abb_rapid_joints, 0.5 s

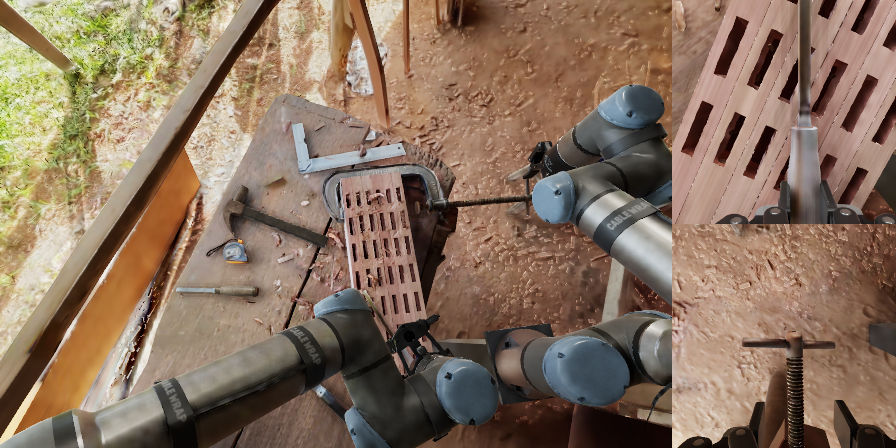R joints -81 -83 -129 -58 90 102, 398 -471 117, 0 0 -100, -100 5 0, 50. L joints -162 -100 -114 -57 90 -97, 28 -115 104, 0 0 -100, 41 -91 0, 22. Camera 113 40 897, 30 -4 -95, -13 -99 0
T_ROB_R: MoveAbsJ [-80.9,-83.2,-128.8,-57.9,90.0,101.6], vmax, fine, tool0;
T_ROB_R: g_MoveTo 50.5;
T_ROB_L: MoveAbsJ [-161.9,-99.9,-113.7,-56.6,89.9,-96.7], vmax, fine, tool0;
T_ROB_L: g_MoveTo 22.2;

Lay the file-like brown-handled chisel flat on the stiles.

T_ROB_R: g_MoveTo 50.3;
T_ROB_L: MoveAbsJ [-161.9,-100.5,-114.3,-55.5,89.9,-96.7], vmax, fine, tool0;
T_ROB_L: g_MoveTo 0.2;
